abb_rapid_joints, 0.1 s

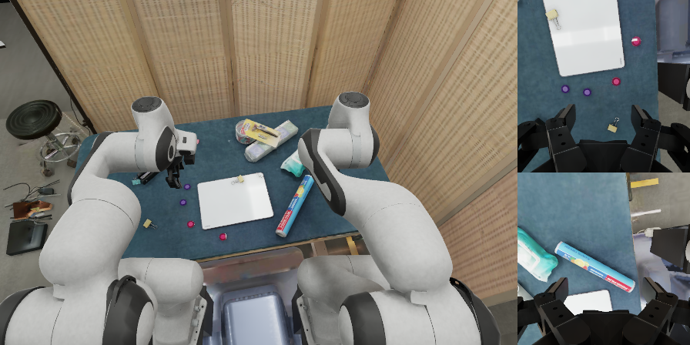R joints -1 -41 0 -153 -1 113 45, 337 -252 327, 3 -3 -100, -100 0 -3, 85. L joints -1 -39 -1 -154 -2 116 42, 341 234 308, 2 -2 -100, -100 -3 -2, 64. Camera -193 -12 1140, 55 -2 -84, -2 -100 1
T_ROB_R: MoveAbsJ [-0.6,-41.2,0.5,-152.7,-1.2,113.3,45.4], vmax, fine, tool0;
T_ROB_R: g_MoveTo 84.9;
T_ROB_L: MoveAbsJ [-1.3,-39.2,-0.7,-154.0,-1.6,116.0,42.4], vmax, fine, tool0;
T_ROB_L: g_MoveTo 63.6;

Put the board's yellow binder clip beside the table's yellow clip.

T_ROB_L: MoveAbsJ [-2.4,-30.5,-4.2,-153.1,-3.7,123.5,36.1], vmax, fine, tool0;
T_ROB_L: g_MoveTo 50.0;
